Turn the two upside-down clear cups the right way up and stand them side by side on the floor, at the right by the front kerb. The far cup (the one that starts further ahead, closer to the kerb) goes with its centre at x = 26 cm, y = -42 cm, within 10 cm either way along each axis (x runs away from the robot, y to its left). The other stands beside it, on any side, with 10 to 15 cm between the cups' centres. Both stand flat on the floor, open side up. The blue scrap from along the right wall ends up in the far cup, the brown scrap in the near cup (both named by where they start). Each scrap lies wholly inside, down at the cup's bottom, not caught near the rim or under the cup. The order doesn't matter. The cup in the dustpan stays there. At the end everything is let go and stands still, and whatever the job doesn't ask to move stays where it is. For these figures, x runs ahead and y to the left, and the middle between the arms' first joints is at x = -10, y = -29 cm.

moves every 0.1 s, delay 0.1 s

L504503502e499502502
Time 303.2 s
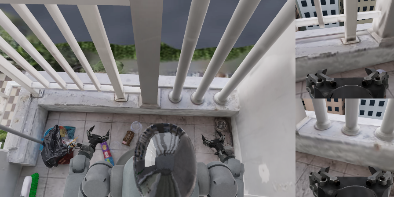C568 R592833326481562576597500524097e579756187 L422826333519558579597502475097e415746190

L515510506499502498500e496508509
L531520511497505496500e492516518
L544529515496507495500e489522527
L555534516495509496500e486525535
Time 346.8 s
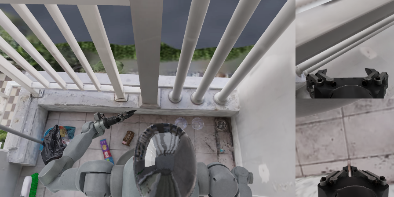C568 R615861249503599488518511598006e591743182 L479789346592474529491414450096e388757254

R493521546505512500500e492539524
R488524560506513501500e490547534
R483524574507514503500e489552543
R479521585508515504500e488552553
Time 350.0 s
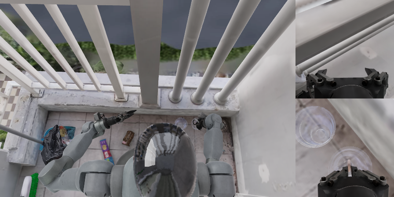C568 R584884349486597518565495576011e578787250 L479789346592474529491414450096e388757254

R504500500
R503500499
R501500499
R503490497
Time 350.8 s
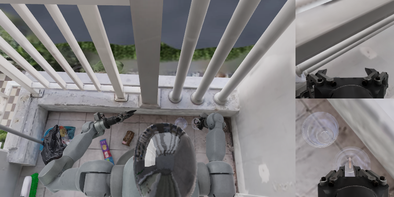C568 R585874347486598517565497576023e582785247 L479789346592474529491414450096e388757254

R505465502502500499515
R503482500500500499509
R504493501
R502499501
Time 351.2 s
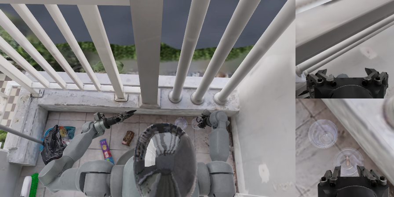C568 R586863347486597518565495576040e586784245 L479789346592474529491414450096e388757254

R501499501
hold
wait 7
R504502497500498499500e501499497
R516509488500494496500e504498491
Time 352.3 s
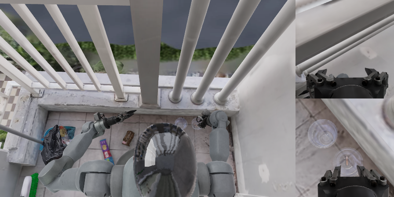C568 R586863347487598518564495576040e586784244 L479789346592474529491414450096e388757254

R531517475499490491500e507496484
R543524463497486488500e511493478
R549526454495481488500e514491475
R553526448494478488500e515488473
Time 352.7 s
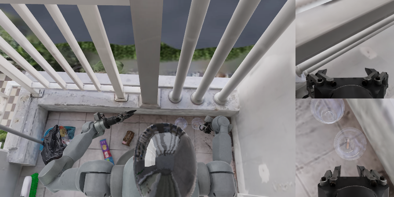C568 R599870337497599515548489587040e589782237 L479789346592474529491414450096e388757254

R552523445493477488500e516486472
R547520444492477490500e515485473
R541516447491478493500e514485476
R534512452492482495500e512487480
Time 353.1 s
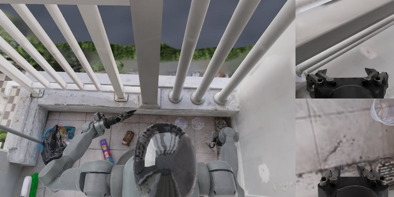C568 R619879316509599506513493599040e595777227 L479789346592474529491414450096e388757254

R525509462494486496500e510489484
R515505476496492498500e506493491
R506502490498497500500e503498498
R503501498
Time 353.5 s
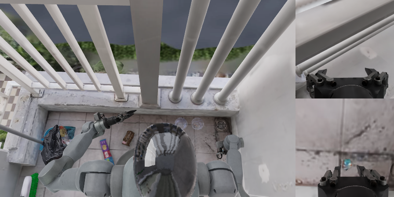C568 R628882304513599501495500600040e599773221 L479789346592474529491414450096e388757254

R501501498
hold
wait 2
R501503500
R502506500
